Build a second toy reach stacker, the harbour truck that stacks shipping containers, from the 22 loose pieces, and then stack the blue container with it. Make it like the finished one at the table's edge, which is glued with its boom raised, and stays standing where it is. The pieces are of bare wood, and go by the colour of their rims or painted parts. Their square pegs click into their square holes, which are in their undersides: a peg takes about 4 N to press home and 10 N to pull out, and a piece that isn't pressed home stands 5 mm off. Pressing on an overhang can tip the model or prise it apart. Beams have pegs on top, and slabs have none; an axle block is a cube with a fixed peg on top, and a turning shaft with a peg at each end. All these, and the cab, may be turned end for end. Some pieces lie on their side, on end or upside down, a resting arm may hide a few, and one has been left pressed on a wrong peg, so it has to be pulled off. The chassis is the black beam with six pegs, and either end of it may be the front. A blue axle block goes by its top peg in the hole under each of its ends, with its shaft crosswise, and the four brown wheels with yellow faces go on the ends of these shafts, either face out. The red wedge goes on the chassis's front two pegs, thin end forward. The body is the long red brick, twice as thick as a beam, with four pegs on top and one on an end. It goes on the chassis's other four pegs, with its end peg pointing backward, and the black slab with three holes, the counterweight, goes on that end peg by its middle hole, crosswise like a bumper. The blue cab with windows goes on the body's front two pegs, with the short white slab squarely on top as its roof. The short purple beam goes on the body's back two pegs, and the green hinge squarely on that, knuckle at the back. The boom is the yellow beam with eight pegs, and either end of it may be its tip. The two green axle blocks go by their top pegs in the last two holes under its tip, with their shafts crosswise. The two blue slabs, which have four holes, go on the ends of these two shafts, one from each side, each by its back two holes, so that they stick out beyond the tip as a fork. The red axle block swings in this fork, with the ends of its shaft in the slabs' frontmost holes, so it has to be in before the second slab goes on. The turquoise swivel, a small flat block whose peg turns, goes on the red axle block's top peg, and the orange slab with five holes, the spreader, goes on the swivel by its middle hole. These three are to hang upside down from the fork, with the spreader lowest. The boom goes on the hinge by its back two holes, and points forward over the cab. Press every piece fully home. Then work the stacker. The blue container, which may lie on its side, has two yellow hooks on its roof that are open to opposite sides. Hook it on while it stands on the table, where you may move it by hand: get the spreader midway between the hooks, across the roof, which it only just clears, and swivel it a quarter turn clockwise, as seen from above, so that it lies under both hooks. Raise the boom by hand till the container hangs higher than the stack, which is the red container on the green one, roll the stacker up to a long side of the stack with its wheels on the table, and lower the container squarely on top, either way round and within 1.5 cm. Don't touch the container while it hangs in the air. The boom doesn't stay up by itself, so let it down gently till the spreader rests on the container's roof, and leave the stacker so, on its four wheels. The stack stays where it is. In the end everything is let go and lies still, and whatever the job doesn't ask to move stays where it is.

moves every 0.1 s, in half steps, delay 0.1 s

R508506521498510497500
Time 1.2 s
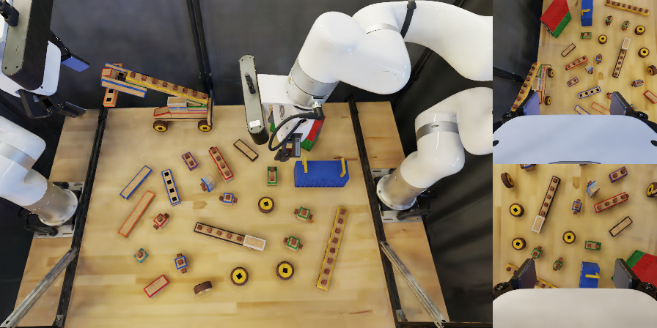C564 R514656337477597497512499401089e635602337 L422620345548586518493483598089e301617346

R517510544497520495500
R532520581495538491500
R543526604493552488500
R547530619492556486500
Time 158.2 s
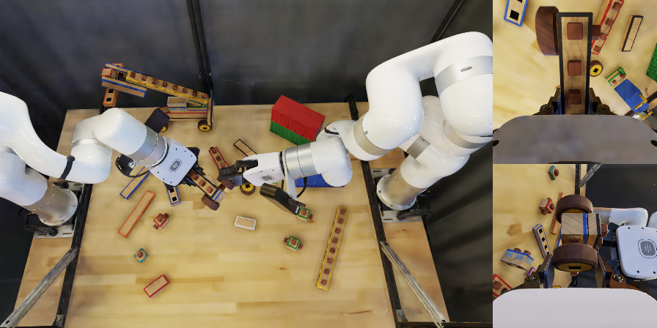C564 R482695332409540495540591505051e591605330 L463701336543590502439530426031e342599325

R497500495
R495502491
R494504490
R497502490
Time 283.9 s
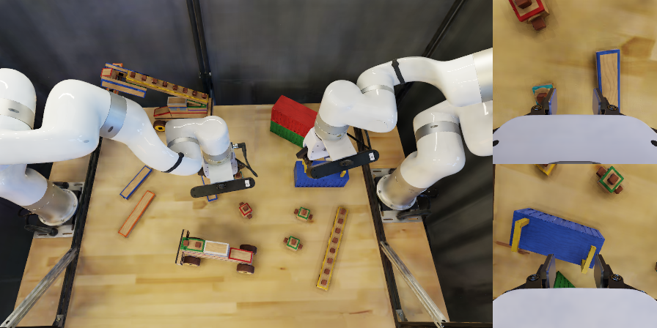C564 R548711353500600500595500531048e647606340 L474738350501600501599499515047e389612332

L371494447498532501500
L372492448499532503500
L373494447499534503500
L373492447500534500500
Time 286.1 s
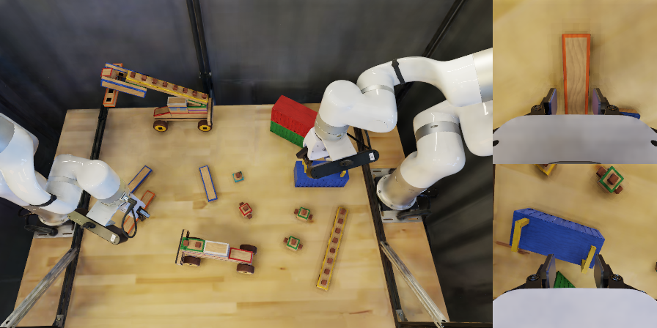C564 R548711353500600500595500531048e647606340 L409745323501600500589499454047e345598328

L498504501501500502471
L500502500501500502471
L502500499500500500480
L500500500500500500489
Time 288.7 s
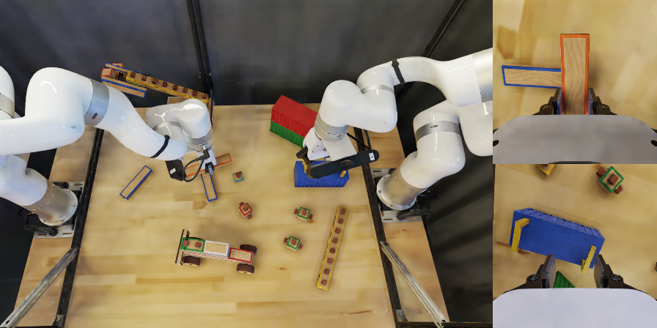C564 R548711353500600500595500531048e647606340 L467736364500600500534500406031e386610334

L610502567499534498490
L607504567499532498490
L581522547502524499490
L556538527502514499490
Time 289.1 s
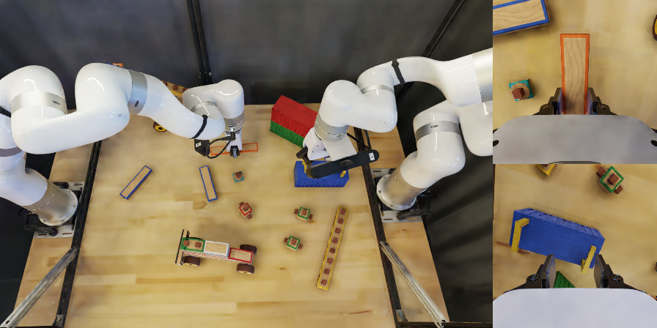C564 R548711353500600500595500531048e647606340 L487737378500600500510500400031e399622342

L524542509498506501490
L507536503
L500522500
L499512498
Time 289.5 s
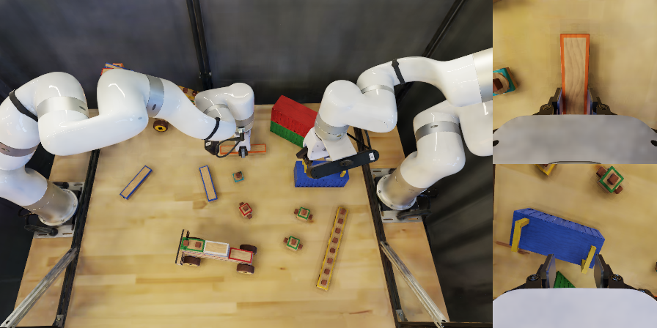C564 R548711353500600500595500531048e647606340 L492744380500600500505500400031e405629345

L500504500
hold
hold
hold
L502502499500500500517
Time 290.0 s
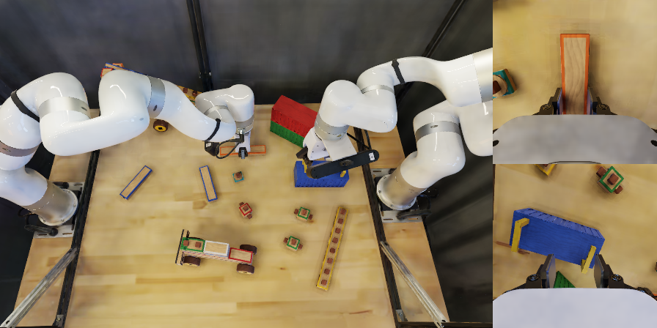C564 R548711353500600500595500531048e647606340 L492745380500600500505500400031e405629345

L500502500500500500517
L500500500500502500514
hold
hold
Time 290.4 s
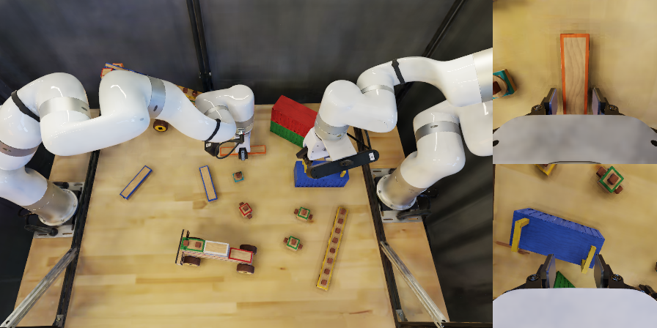C564 R548711353500600500595500531048e647606340 L492745380500600500505500400047e405629345

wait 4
L495488499
L487474498
L455460494
L421452489
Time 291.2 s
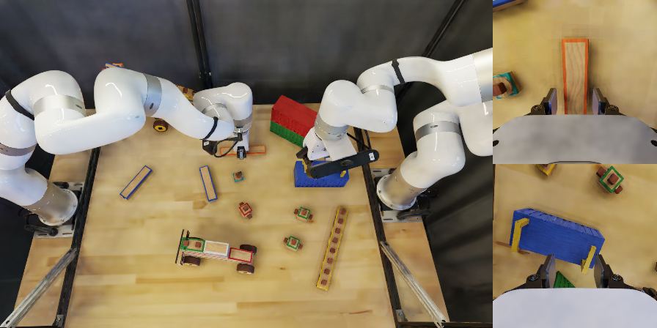C564 R548711353500600500595500531048e646606340 L490742380500600500505500400047e402626344

R482508508500518500500 L392450483
R462516518500536500500 L379450481
R433532533501562497500 L373452482
R408544545501584497500 L375450481
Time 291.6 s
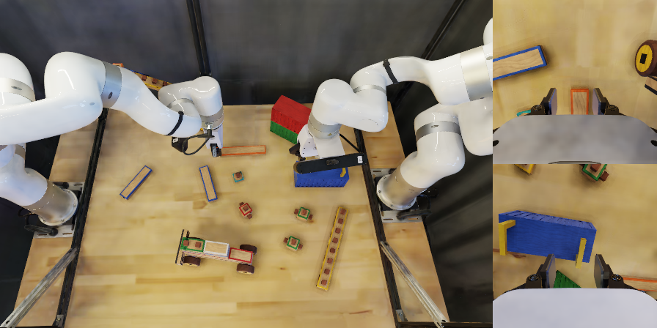C564 R542713356499600500600501509048e637603340 L468732377500600500504500400047e385611340

R399550549501590497500 L375450481
R396550548499592498500 L378452482
R392550550499590498500 L378452482
R393552552501592497500 L377452480
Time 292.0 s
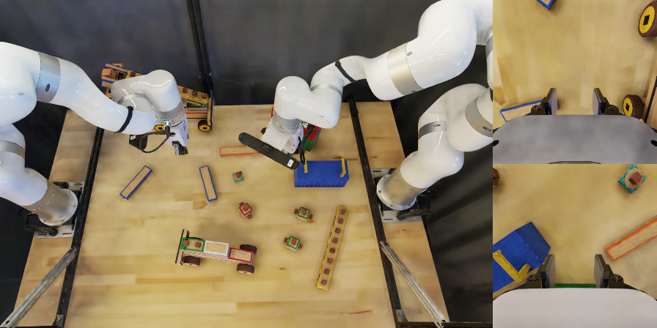C564 R520722367500600500580500440048e608601344 L442722373499600500504500400047e361601334

R391552551502592499500 L380452483
R392550553500590500500 L383452483
R414554544500570500500 L415464486
R436560533502550499500 L446474491
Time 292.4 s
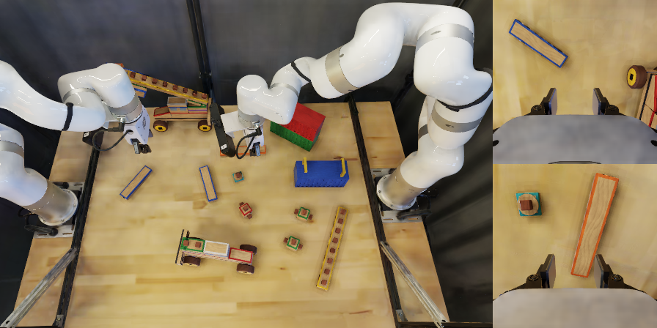C564 R501731376500600500528500404048e585607350 L419714370498600500504500400047e336599326

R470548516500524500500 L474488495
R491532508 L495496499
R501516502
R501506497
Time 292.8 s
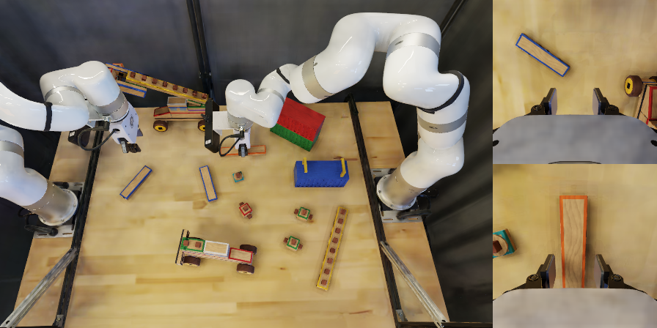C564 R493741380500600500506500400048e574614352 L412711369500600500505500400047e326602322

hold
hold
R499508498
R499514498
R501518497
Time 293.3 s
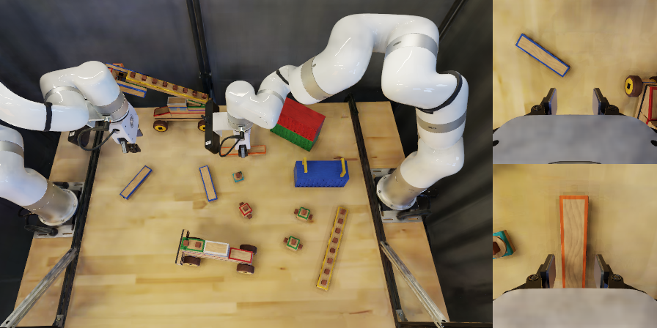C564 R492742380500600500506500400048e573615352 L412711369500600500505500400047e326602322

R501520497
R502516499
R502510499
R500504500502500499472
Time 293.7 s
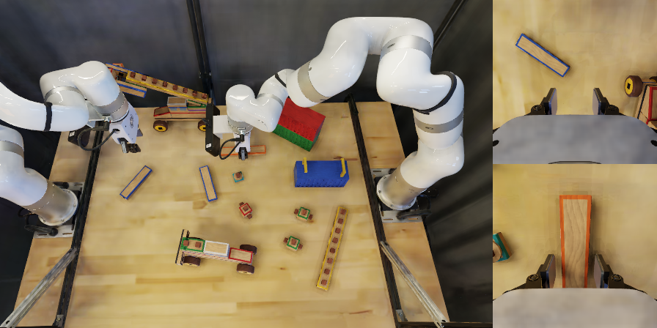C564 R492745380500600500506500400048e571616353 L412711369500600500505500400047e326602322

R500502500502500499472
R500502500500500500481
R501502502500500500489
R501500502500500500489
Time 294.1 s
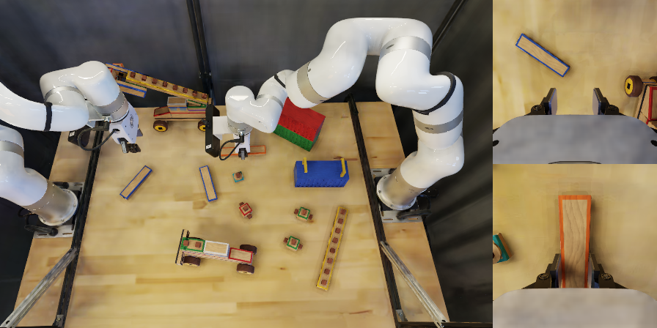C564 R492746380500600501506501400031e571616352 L412711369500600500505500400047e326602322

R500500500500500500489
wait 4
R500492500
R500484500
R497464495500510500490
R496448489500518500490
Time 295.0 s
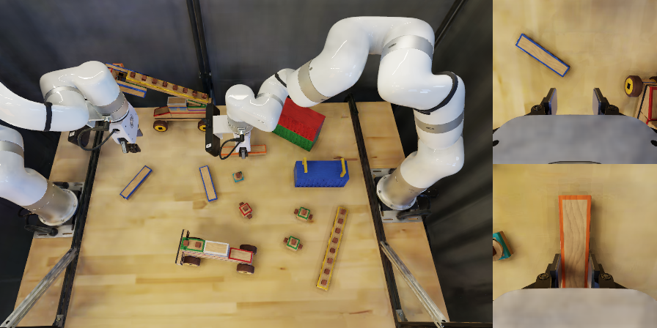C564 R493744379501600501505500400031e572615352 L412711369500600500505500400047e326602322

R488450472502544503490
R487460459502568503490
R493472449500574500490
R491476450501582502490
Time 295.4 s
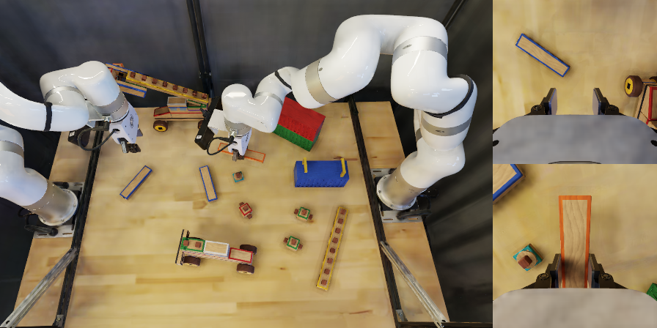C564 R491735372501600501464501407031e576612347 L412711369500600500505500400047e326602322

R489478446501582502490
R492478447501582502490
R490488455501572502490
R491498461499560503490
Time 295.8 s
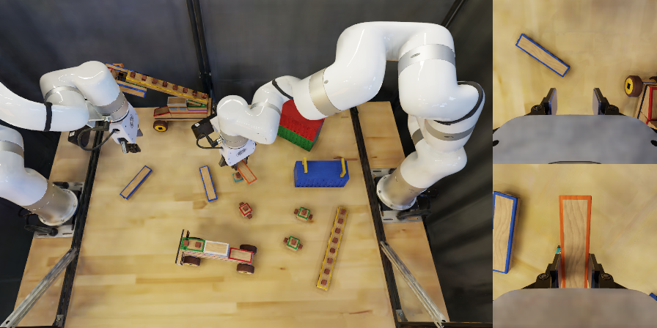C564 R489731360501600501415501448031e577611341 L412711369500600500505500400047e326602322

R495522480500536500490
R499540491500512500490
R502536499
R503522498
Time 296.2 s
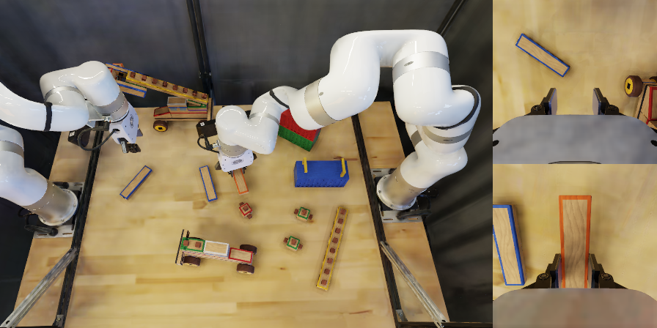C564 R488736355500600500405500469031e575612339 L412711369500600500505500400047e326602322

R500508500
hold
hold
hold
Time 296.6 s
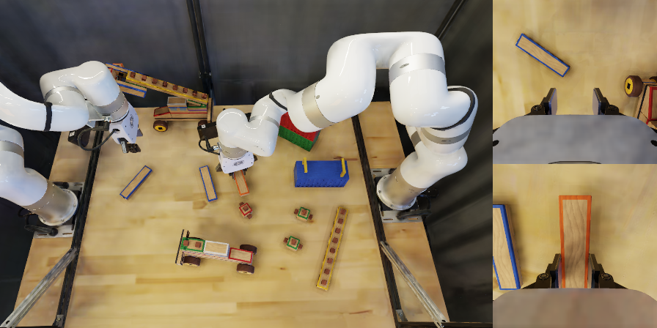C564 R489738355500600500405500469031e574613339 L412711369500600500505500400047e326602322

hold
R499500498
R499502498
R499504498
R502506499
R502508499499500498490
R503508501
R500504500
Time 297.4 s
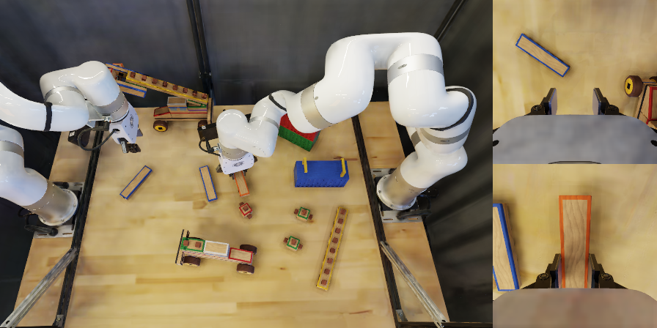C564 R489739355501600500405501469031e573613339 L412711369500600500505500400047e326602322

hold
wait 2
R500506500
R500512500
R502512499
